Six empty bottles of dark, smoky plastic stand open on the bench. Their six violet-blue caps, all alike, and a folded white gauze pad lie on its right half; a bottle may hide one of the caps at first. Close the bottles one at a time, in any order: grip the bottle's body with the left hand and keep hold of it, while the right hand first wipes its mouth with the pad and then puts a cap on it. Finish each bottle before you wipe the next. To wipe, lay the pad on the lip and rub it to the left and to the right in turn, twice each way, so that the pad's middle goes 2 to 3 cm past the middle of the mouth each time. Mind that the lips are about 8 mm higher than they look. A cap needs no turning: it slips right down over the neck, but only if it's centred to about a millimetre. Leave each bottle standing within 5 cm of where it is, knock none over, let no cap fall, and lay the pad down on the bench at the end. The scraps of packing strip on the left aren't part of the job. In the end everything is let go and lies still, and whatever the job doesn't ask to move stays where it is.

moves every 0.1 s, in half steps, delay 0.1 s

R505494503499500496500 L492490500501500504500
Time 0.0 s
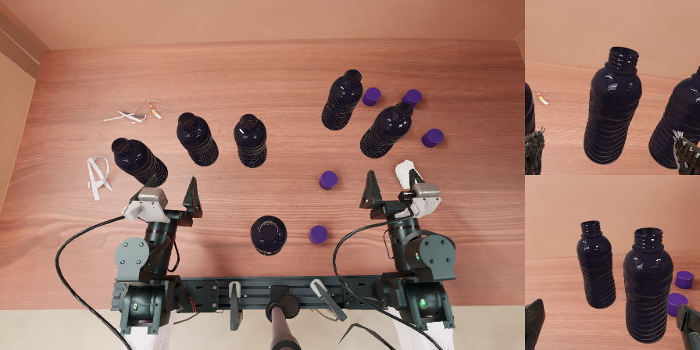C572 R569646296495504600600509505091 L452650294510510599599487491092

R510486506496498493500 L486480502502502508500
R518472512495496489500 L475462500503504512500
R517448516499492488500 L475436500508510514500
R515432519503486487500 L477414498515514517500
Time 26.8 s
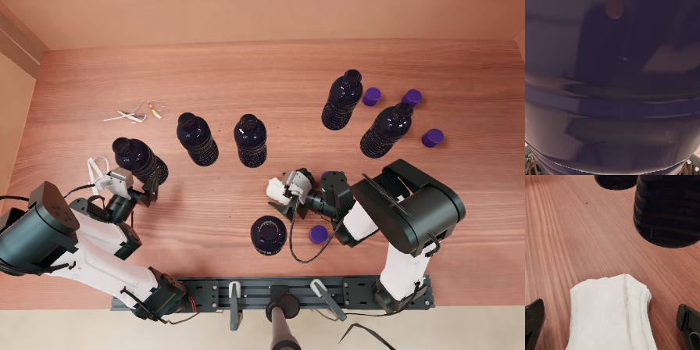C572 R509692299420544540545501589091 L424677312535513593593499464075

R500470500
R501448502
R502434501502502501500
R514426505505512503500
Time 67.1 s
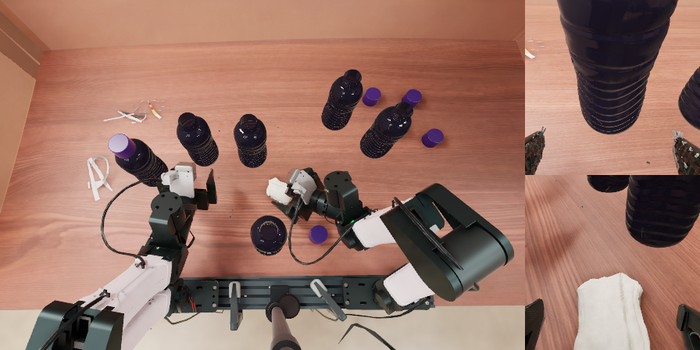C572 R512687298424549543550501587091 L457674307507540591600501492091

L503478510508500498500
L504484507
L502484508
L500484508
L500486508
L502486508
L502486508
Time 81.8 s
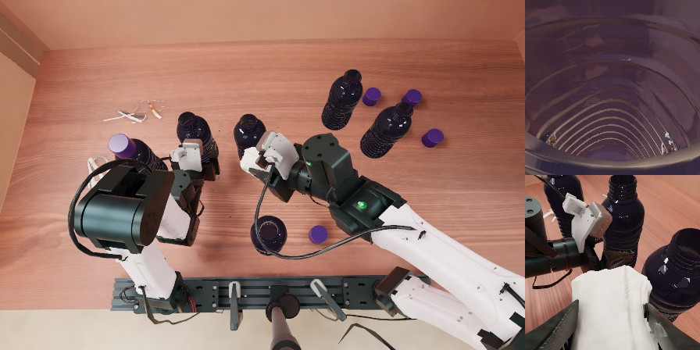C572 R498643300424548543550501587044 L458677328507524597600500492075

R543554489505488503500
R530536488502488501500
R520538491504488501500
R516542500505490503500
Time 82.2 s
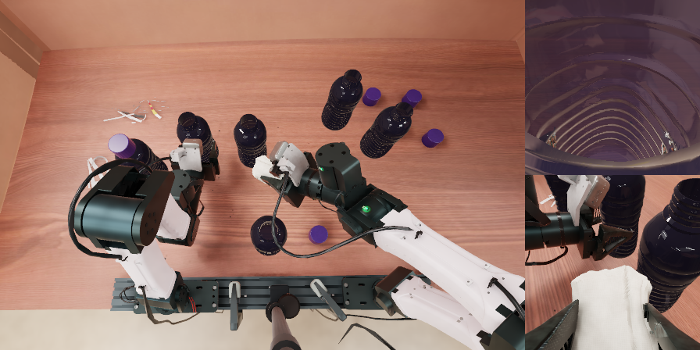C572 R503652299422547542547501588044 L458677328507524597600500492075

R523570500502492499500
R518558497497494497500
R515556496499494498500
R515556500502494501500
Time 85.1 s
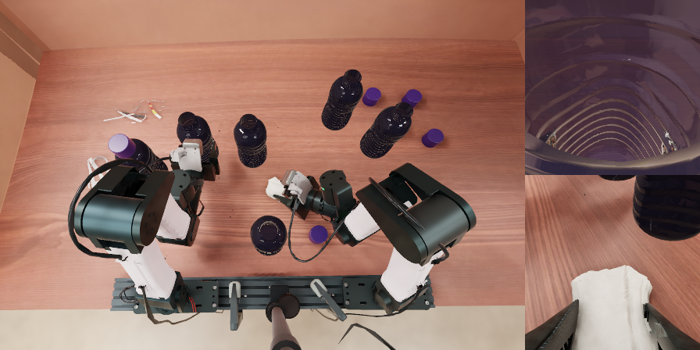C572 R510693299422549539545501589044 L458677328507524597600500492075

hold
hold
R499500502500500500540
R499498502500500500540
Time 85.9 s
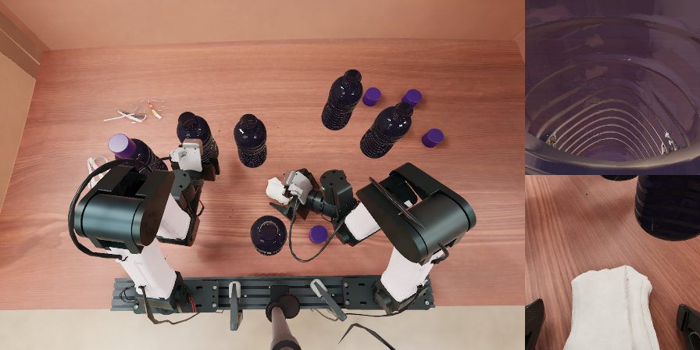C572 R510693299422548539545501589091 L458677328507524597600500492075

hold
hold
R499496504
R499492502
R501476502
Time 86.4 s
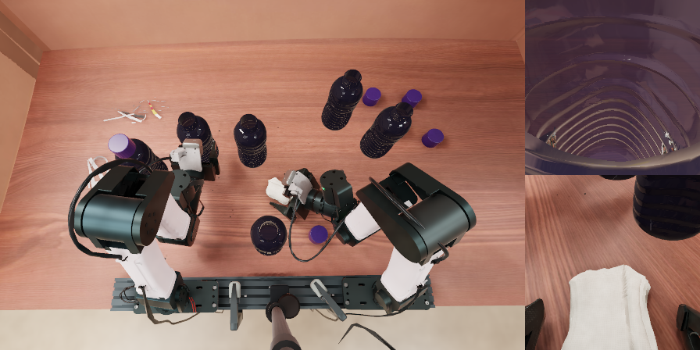C572 R511693299422549539545500589091 L458677328507524597600500492075

R499460502
R500430508
R501414512505500505500
R506400523508502508500
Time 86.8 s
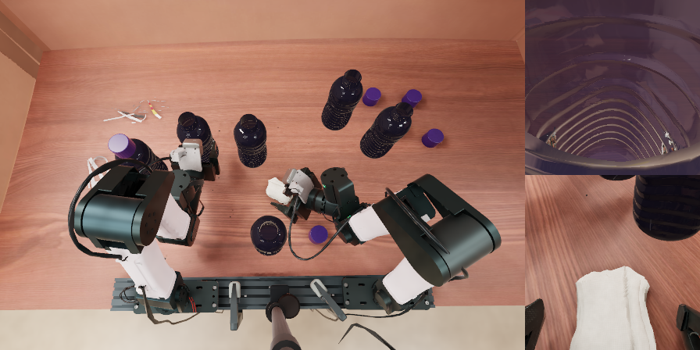C572 R512688298424552538546503589091 L458677328507524597600500492075

R513394534510502508500
R523392541508502508500
R529386546511502510500
R534378551513502509500
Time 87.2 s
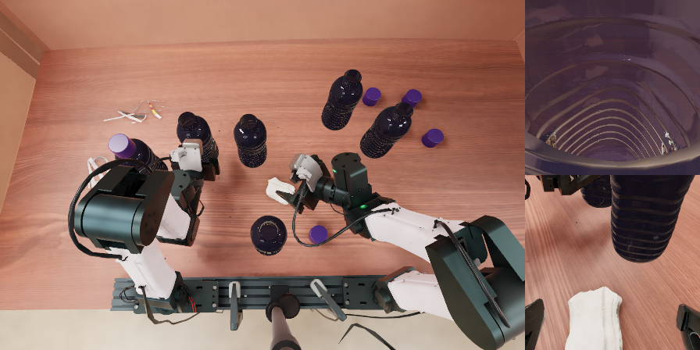C572 R517673305425552542551503586091 L458677328507524597600500492075

R538376552511502510500
R547368554513504509500
R551364555513504509500
R557364553512506507500
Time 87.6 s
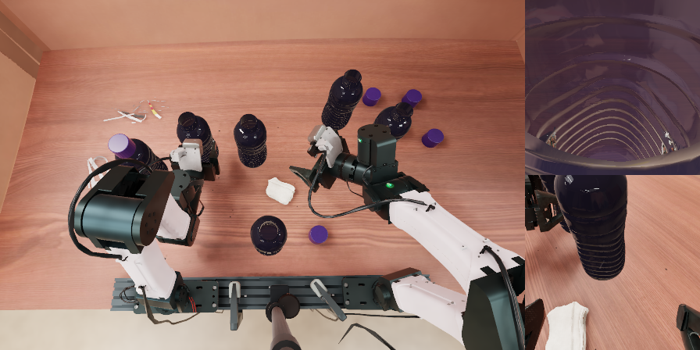C572 R525659313428551547556504583091 L458677328507524597600500492075

R562366554512506507500
R567374557512506505500
R569380560512506505500
R563408558509504504500
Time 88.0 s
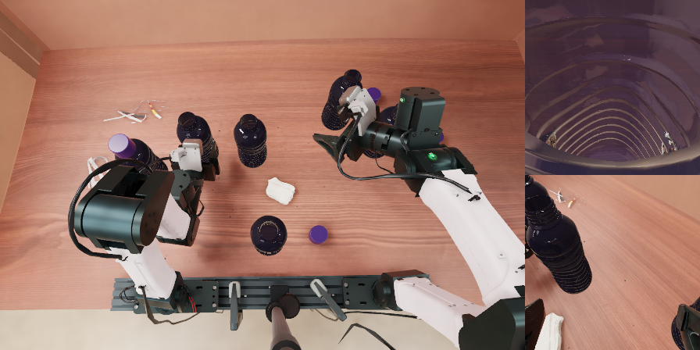C572 R539636326432548556564502577091 L458677328507524597600500492075

R555436552507502502500
R548452548502500501500
R531462533
R532464537504498501500
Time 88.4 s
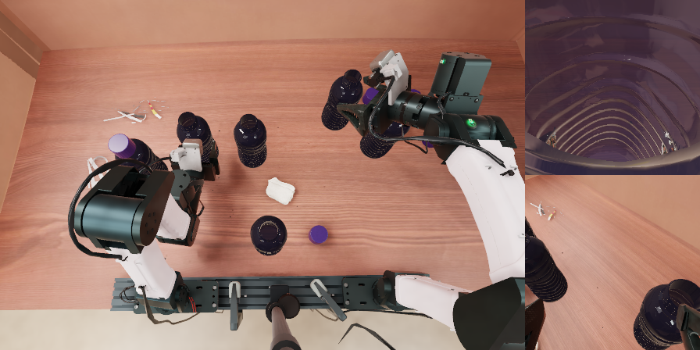C572 R549628335435548559568502573091 L458677328507524597600500492075

R538468544502498501500
R550468555502502501500
R535476540
R535482540
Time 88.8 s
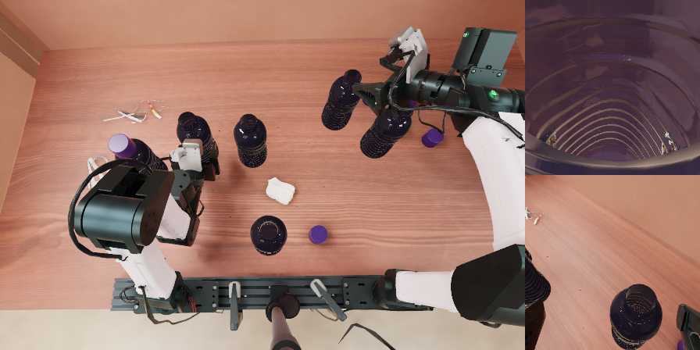C572 R556625342437549561570501571091 L458677328507524597600500492075

R539486548501498502500
R551490561
R534494543
R531500541502496501500
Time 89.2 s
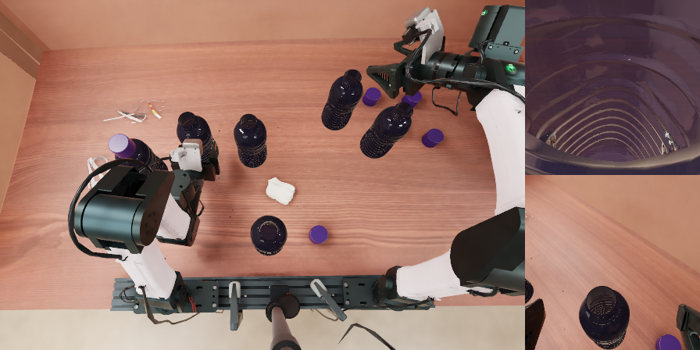C572 R565625352439550562572501570091 L458677328507524597600500492075

R534504545502496501500
R546510558500498500500
R533512541
R530520538
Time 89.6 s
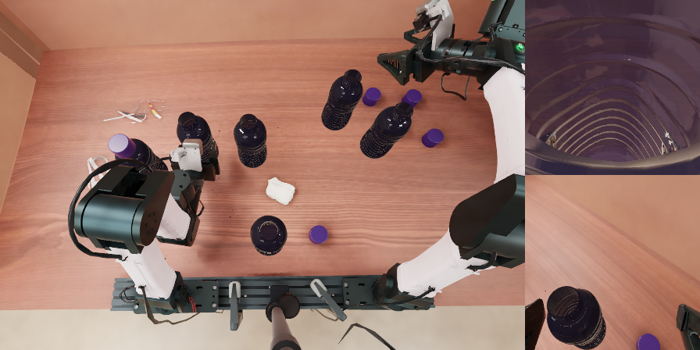C572 R571627359440551562572501569091 L458677328507524597600500492075

R531524539502494499500
R542536549500494500500
R532534537498494501500
R526544528498492499500
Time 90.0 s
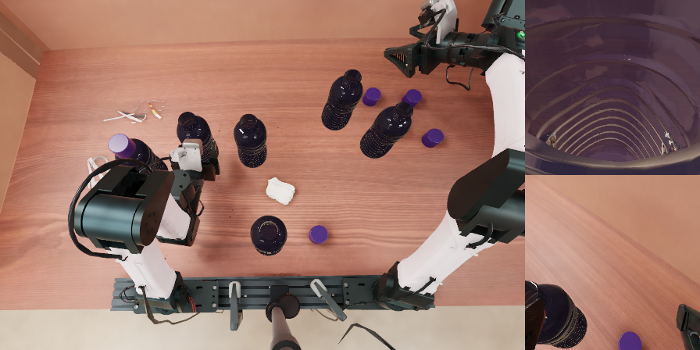C572 R577632367441553561572501569091 L458677328507524597600500492075

R523548523499488498500
R527560526499488498500
R523552519500490500500
R519558508498488499500
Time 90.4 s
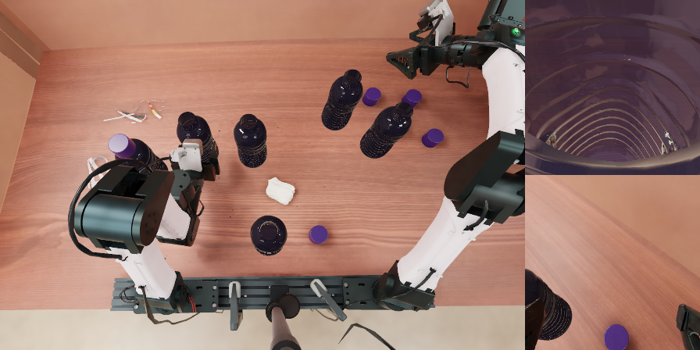C572 R582642371441556558570502571091 L458677328507524597600500492075

R513560501499484498500
R515570500501482496500
R510558499499486498500
R509562494499486498500
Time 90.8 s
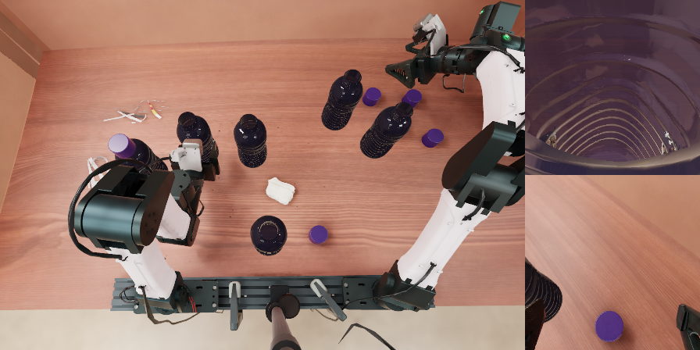C572 R585655371439561551566502575091 L458677328507524597600500492075

R506562490501484498500
R507576486499482496500
R505570486496486499500
R500580485496488499500
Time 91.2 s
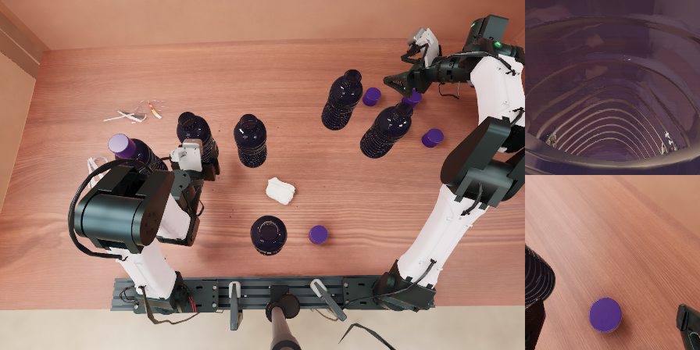C572 R587664370438563547561500579091 L458677328507524597600500492075

R497576488496488499500
R495580487496490499500
R494584485492490500500
R494568485492492502500
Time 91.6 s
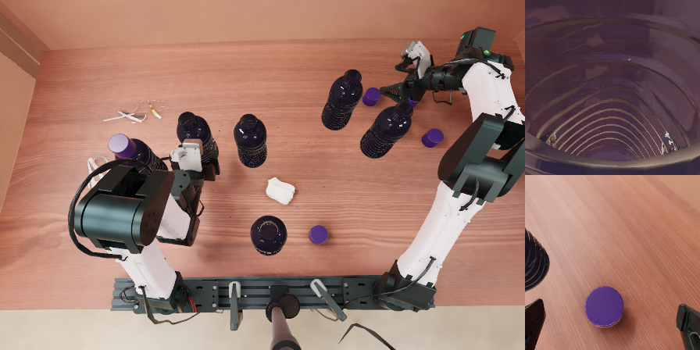C572 R587673370438564544557499582091 L458677328507524597600500492075

R489556488495496503500
R486548493495498503500
R483544492493498504500
R484540494493498506500
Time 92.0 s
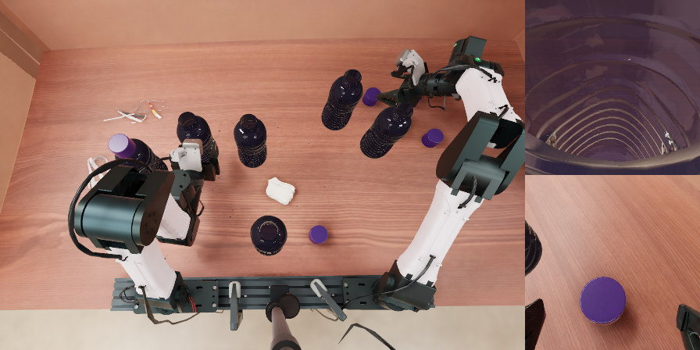C572 R587677370438565544556497583091 L458677328507524597600500492075

R483538492491498506500
R479540491491498506500
R477540491491498506500
R475540492491498506500
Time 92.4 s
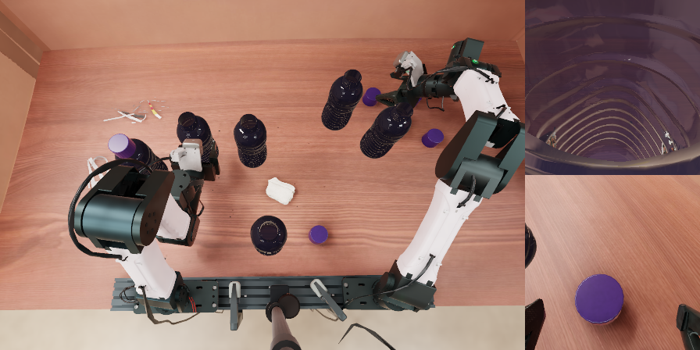C572 R588679371438565544556497583091 L458677328507524597600500492075

R473544491489498507500
R475540490489498507500
R476534488489498507500
R479530489491500506500
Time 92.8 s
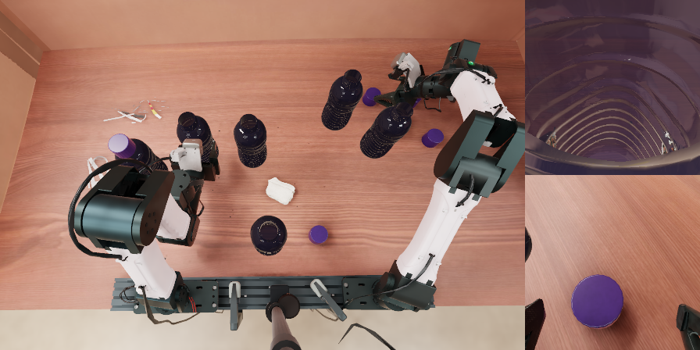C572 R587681371438565544556497583091 L458677328507524597600500492075

R479528489491500506500
R478526487489500507500
R478520487491498506500
R481516490493498506500
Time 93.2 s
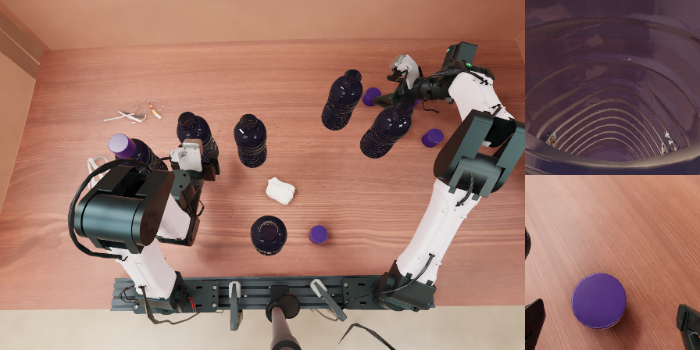C572 R586683371438565543556498583091 L458677328507524597600500492075

R488514493495498505500
R495508495
R497504497
R497500497
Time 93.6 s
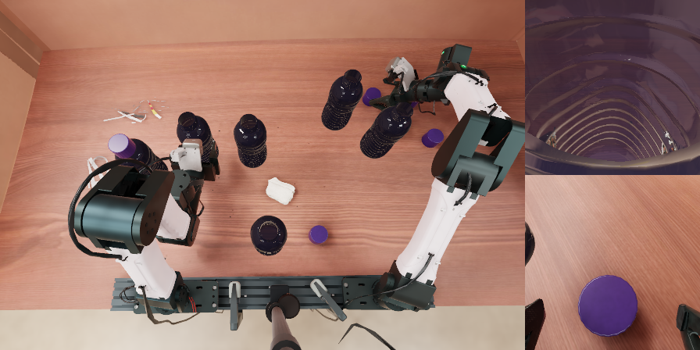C572 R584685370437566542555501583091 L458677328507524597600500492075

hold
hold
hold
hold
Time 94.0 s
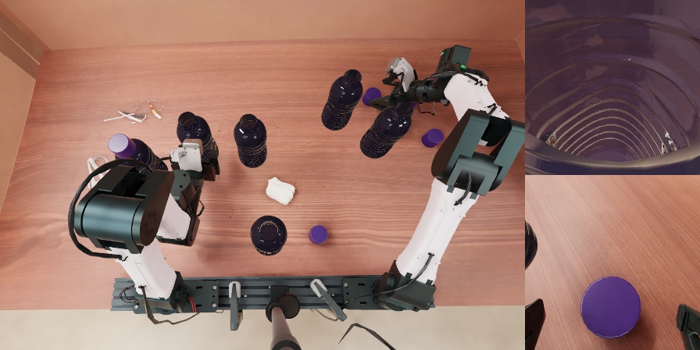C572 R584685370436565541555501583091 L458677328507524597600500492075

hold
R496512501500500500495
R490524501500500500495
R486534504500500500492
R482536509500500500492
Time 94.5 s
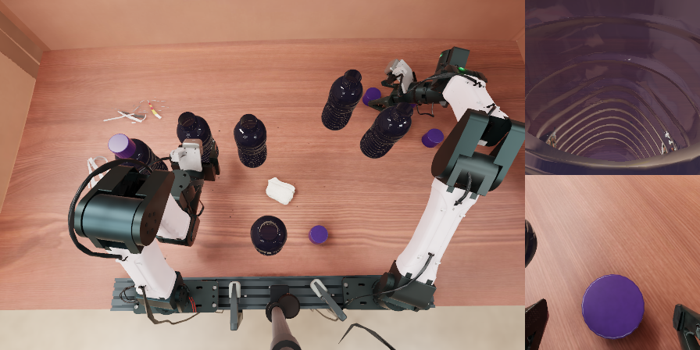C572 R583688370436565541555502583083 L458677328507524597600500492075

R482532509500500500492
R486526508500500500492
R493514506500502500492
R497506505499502498492
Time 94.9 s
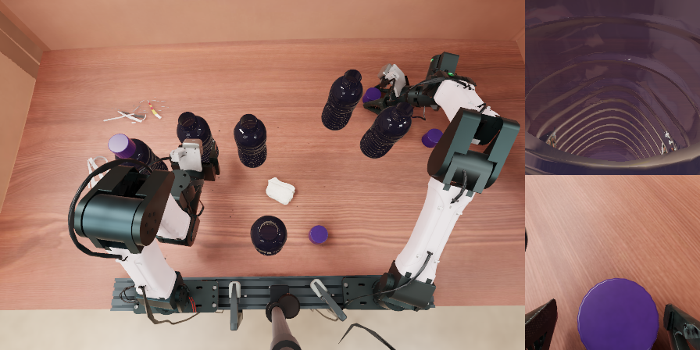C572 R581692370435564541555503583071 L458677328507524597600500492075

R497502505501502498492
R498500507501500498492
R500500506501500498492
R500498506503500497492
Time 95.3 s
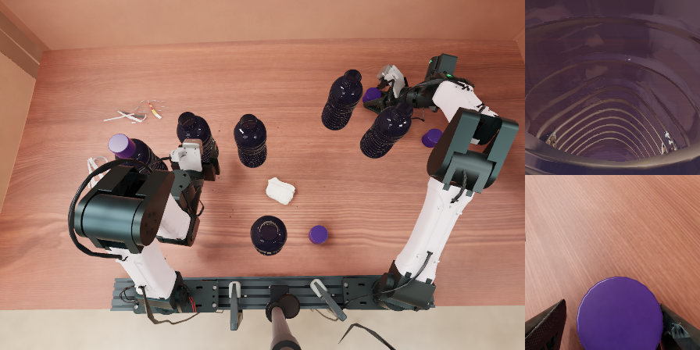C572 R581693370435564541556503583060 L458677328507524597600500492075

R500498506503500497492
R500498506501500498492
R501498504499500498492
R503498503501500498492
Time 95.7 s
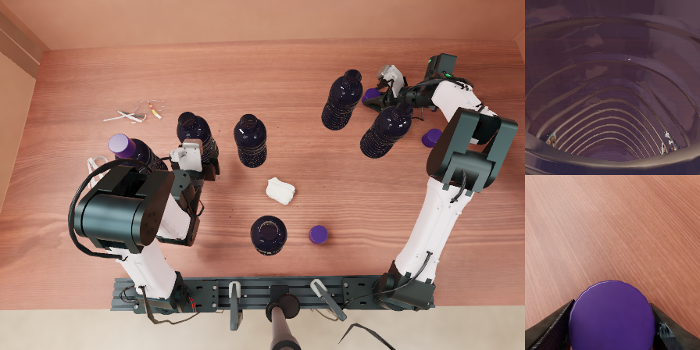C572 R580693371435564541555502583048 L458677328507524597600500492075

R503498503501500498492
R503498503501500498495
R503472503501500498495
R503448503501500498506
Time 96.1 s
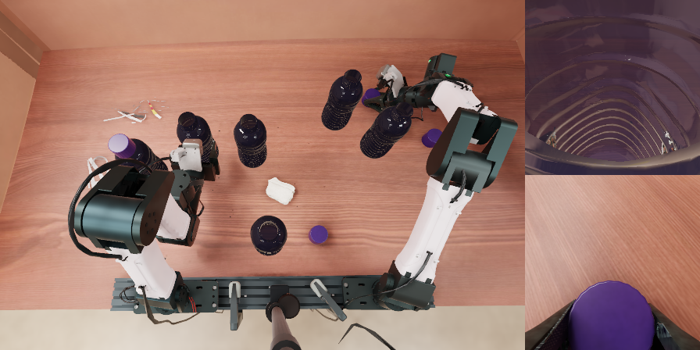C572 R580693371436565541555503583046 L458677328507524597600500492075

R500402508504502499500
R496360516510504499500
R486324526517508502500
R487342530521506501500
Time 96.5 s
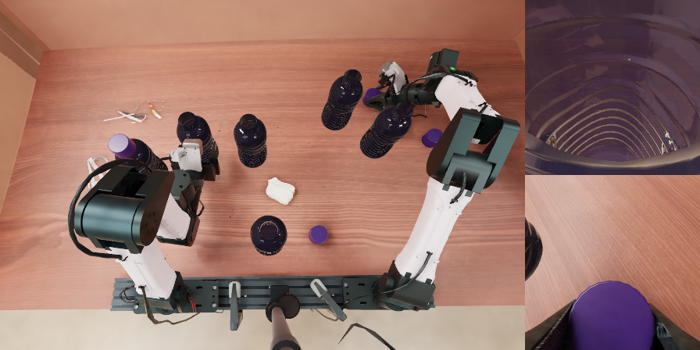C572 R580684370436566538557508582046 L458677328507524597600500492075

R480338528519508503500
R472342520514512507500
R463330518513514509500
R471354514514512507500
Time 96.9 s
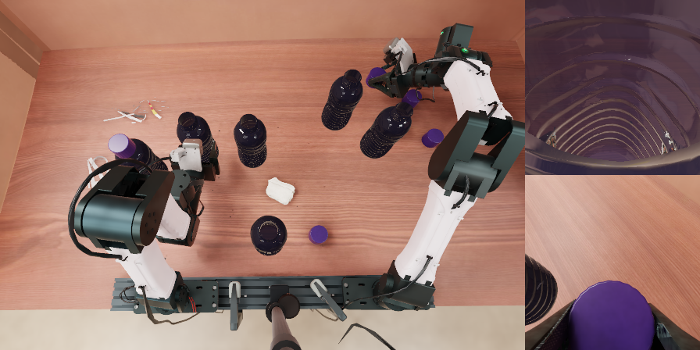C572 R576669373436564543560505580046 L458677328507524597600500492075

R466346511516512506500
R459346509514514507500
R441336505514514507500
R454362499516510504500
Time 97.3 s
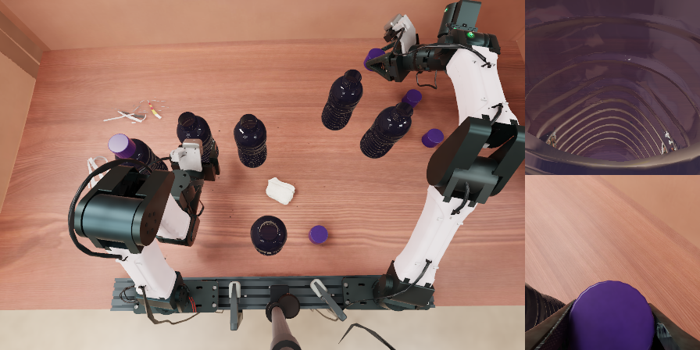C572 R568652376437561549565506576046 L458677328507524597600500492075

R449358493516510504500
R438366483513510503500
R417364474513510501500
R408374466513506501500
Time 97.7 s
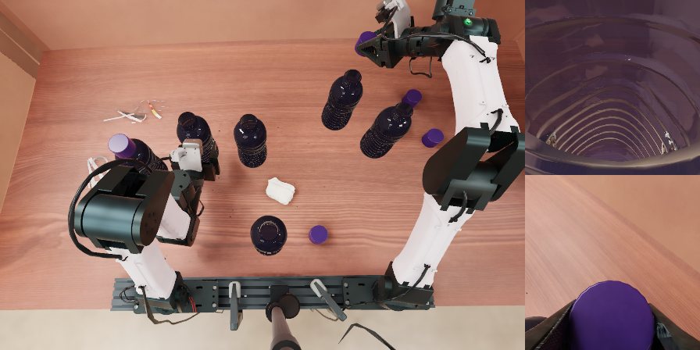C572 R557638375438559552567505574046 L458677328507524597600500492075

R417396460511504501500
R431426458506506500500
R463458468502508499500
R460466467500506500500
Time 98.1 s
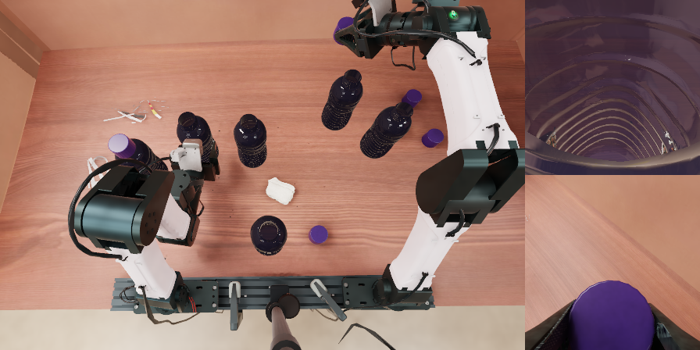C572 R542627370438557554566502575046 L458677328507524597600500492075

R453462461
R436454453504502499500
R453452461506502500500
R456454460506502500500
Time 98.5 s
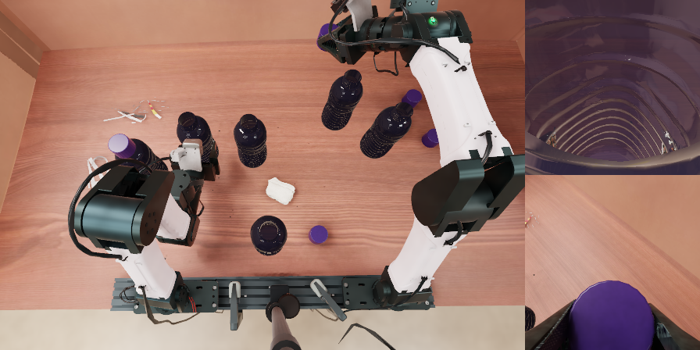C572 R532625365438559552566503575046 L458677328507524597600500492075

R455462456504504499500
R441464447
R456462458506502500500
R460462459506502500500
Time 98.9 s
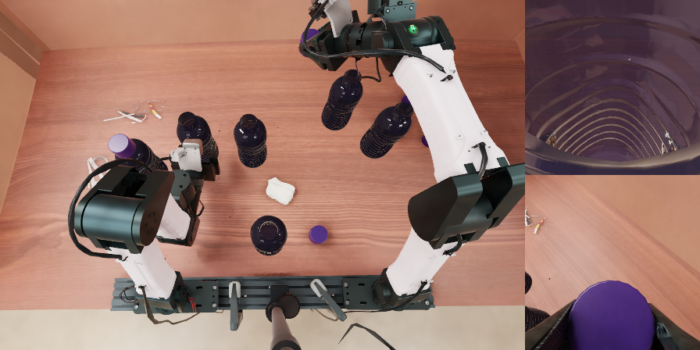C572 R523624360438560551565503576046 L458677328507524597600500492075

R460466457506504498500
R443470447504502499500
R458468457506502500500
R462466458506502500500
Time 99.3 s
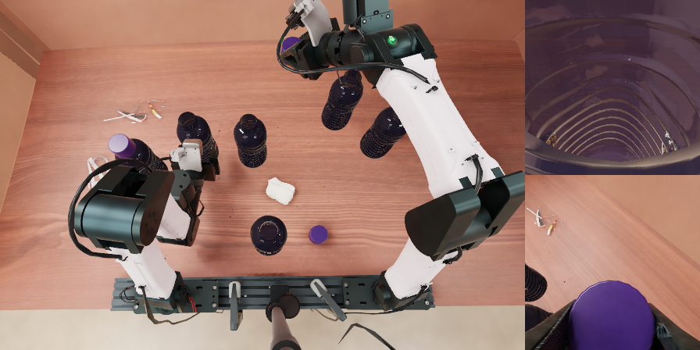C572 R512623353438561549563502577046 L458677328507524597600500492075

R462470456506504500500
R446470444
R463470454505502503500
R468470457505504503500
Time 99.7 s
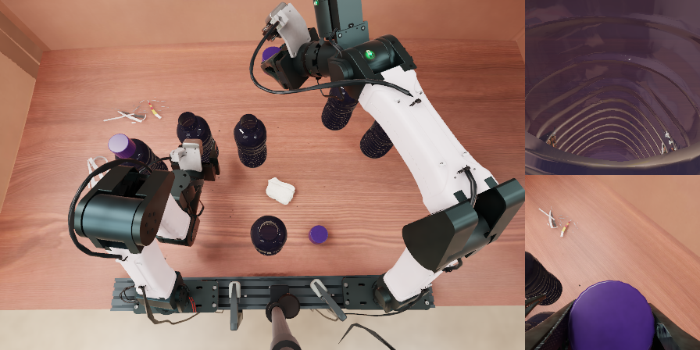C572 R502623346437561548562502579046 L458677328507524597600500492075

R466472457504504501500
R449474445
R464472456507502502500
R470476456507504502500
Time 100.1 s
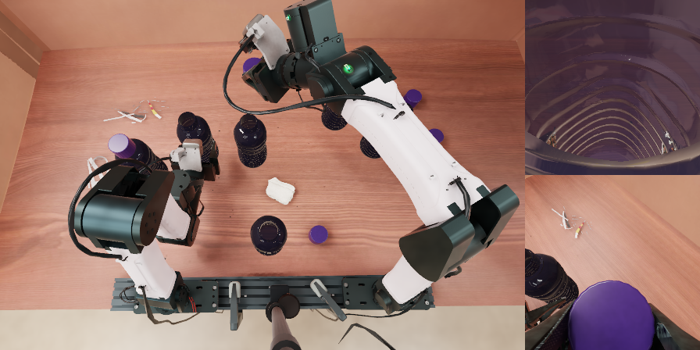C572 R494623340437562547561502579046 L458677328507524597600500492075

R469480454507506502500
R456484441504504501500
R471482454
R485494456504506501500
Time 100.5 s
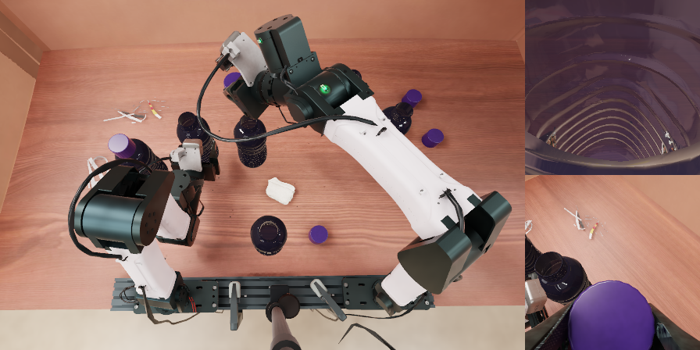C572 R484624331437563545559502581046 L458677328507524597600500492075

R492508454504508501500
R485520442502508499500
R485526444501508498500
R491524457501508498500
